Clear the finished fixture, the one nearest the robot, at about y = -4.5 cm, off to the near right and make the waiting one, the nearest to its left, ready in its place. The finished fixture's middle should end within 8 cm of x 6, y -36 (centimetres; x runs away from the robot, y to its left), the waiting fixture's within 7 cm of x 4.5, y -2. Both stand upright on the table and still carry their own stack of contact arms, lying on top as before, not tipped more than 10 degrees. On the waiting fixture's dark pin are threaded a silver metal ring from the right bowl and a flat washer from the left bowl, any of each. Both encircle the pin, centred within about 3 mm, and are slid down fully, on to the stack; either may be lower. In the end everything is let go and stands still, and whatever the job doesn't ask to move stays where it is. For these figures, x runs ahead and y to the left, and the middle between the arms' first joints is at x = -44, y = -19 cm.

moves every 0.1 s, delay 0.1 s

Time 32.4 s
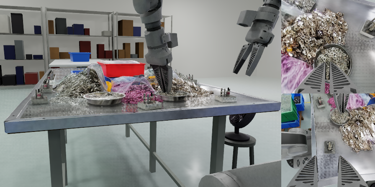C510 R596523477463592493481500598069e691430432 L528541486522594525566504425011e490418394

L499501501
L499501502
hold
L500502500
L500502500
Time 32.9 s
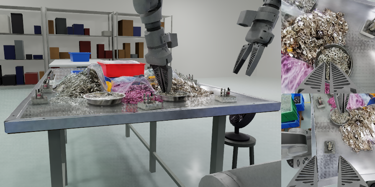C510 R596523477463592493481500598069e691430432 L527541487522594525566505425011e490418395

L499502500
L499503499
L500503499
L500503499
L500503499
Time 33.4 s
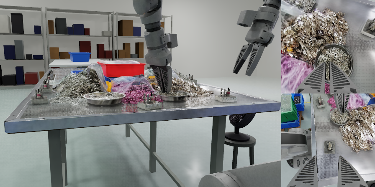C510 R596523477463592493481500598069e691430432 L527542487522594525566505425011e490419395

L500503500
L500503500
L500500500
hold
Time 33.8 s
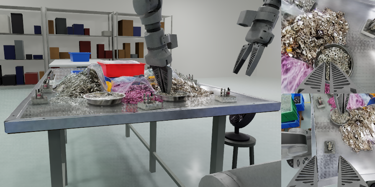C510 R596523477463592493481500598069e691430432 L527542487522594525566505425011e490419395

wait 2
L500501500
hold
L500502500
L500502500
L500502500
L500503500
L500503499
L500503499
L500503499
L500502499
L500502499
L500503499
L500503499
L500503499
L500502499500500500495
L500502499500500500495
L499502499500500500495
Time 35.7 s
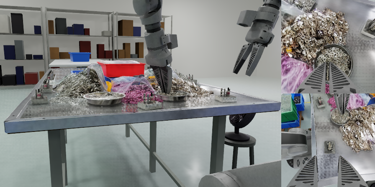C510 R596523477463592493481500598069e691430432 L528542487522594525566505425004e490419395

L499502499
L499502498
L499502498
L499502499500500500509
L499502499
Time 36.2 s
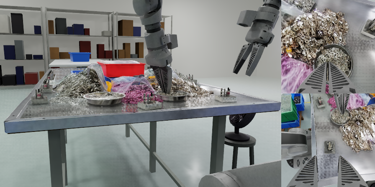C510 R596523477463592493481500598069e691430432 L528542487523594526566505425004e490419395

L499502498
L499502498
L499502498
L499502498
L499501498
L499500499
L499497499
L499494499
L499484499
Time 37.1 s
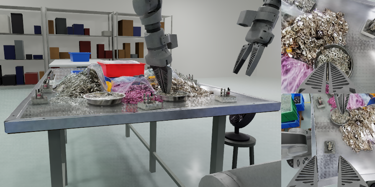C510 R596523477463592493481500598069e691430432 L528541487523594526565505424004e490418394

L499475499
L500481500
L500492500
L501498499
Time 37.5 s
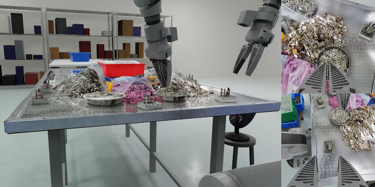C510 R596523477463592493481500598069e691430432 L527536487522594526565505424004e489415394

L501498499
L501498499
hold
hold
hold
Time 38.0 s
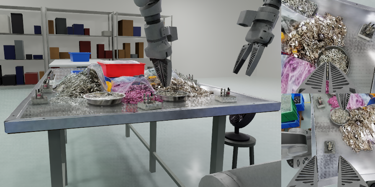C510 R596523477463592493481500598069e691430432 L527535487522594525566505425004e488415392

L499498490
L497496480
L493494472
L492493467
L493495477
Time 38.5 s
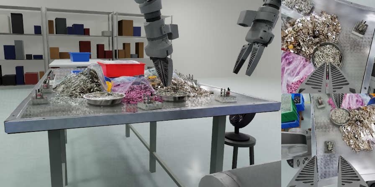C510 R596523477463592493481500598069e691430432 L527533476523594525565504424004e482413386

L491495477
L491494471
L491496476
L487497476e486503476
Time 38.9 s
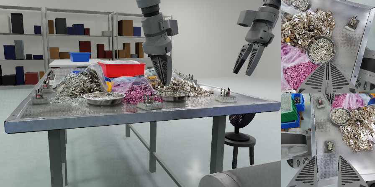C510 R596523477463592493481500598069e691430432 L524531466523594525565504424004e475412376

L484497472499500499500e484503470
L486501475
L486502481500500499500
L486502483500500498500
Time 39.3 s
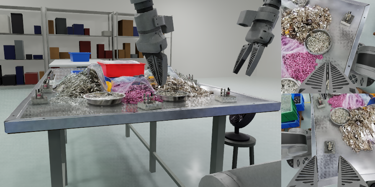C510 R596523477463592493481500598069e691430432 L519530457524594524565503424004e470412367

L486500486
L488499490500500499500
L491500493
L493502496501501499500
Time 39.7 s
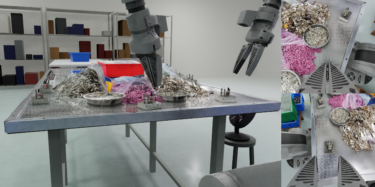C510 R596523477463592493481500598069e691430432 L515530452526594524565501424004e468412361

L495504496
L496505496
L497505496
L497505496
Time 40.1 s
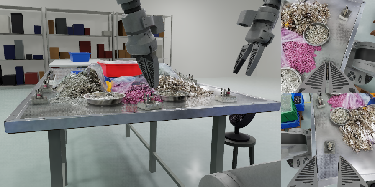C510 R596523477463592493481500598069e691430432 L513531450527593524565501424004e467412359

L497505496
L497506496
L498505498
L499503499
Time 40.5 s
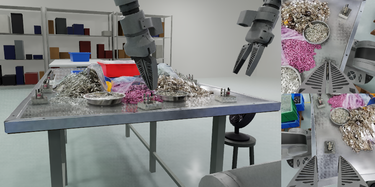C510 R596523477463592493481500598069e691430432 L512532449527593524565501424004e467413358

hold
L499502500
L499502500
hold
hold
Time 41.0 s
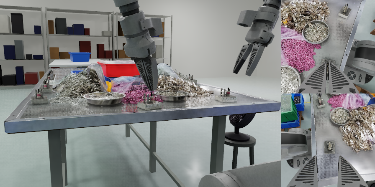C510 R596523477463592493481500598069e691430432 L512533449527593524565501424004e467413358

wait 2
L500500501
L501500501
L501501501
L501501501
L501501501
L501501501
L500502501
L500502501
L500502501
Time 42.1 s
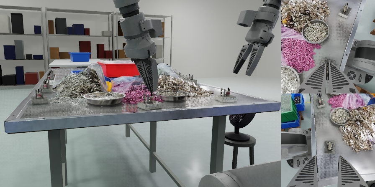C510 R596523477463592493481500598069e691430432 L512534449528593524565500424004e467413358

L500501502
L500500500
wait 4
L500500501
hold
L499500501
hold
hold
L500501501
hold
L500502500
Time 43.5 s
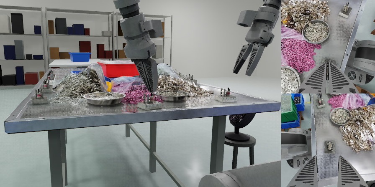C510 R596523477463592493481500598069e691430432 L512534450527593524565501424004e467414359

L500503500
L500503501
L500503501
L501503501
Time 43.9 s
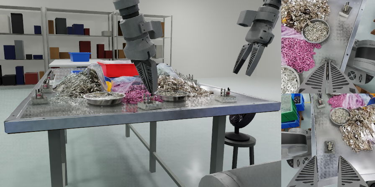C510 R596523477463592493481500598069e691430432 L512535449527593524565501424004e467414359

L500503501
L500503501
L500502501
hold
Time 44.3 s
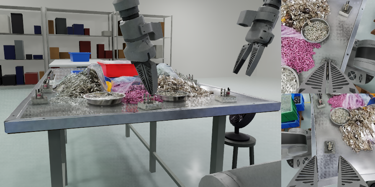C510 R596523477463592493481500598069e691430432 L512536449527593524565500424004e467414359

hold
hold
L500500501500500500514
L500500501500500500509
hold
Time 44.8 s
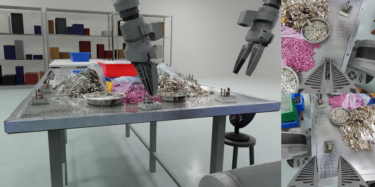C510 R596523477463592493481500598069e691430432 L512536450527593524565501424014e467414359

hold
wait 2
L497489500
L494478501
L480485505498501502500
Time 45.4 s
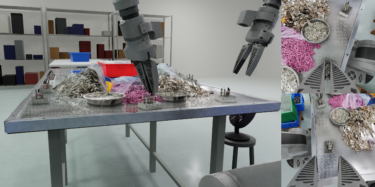C510 R596523477463592493481500598069e691430432 L511533450528593523565500424014e467413360

L468497509497501504500
L469503509497501504500
L470503509497501504500
L468504510497502504500
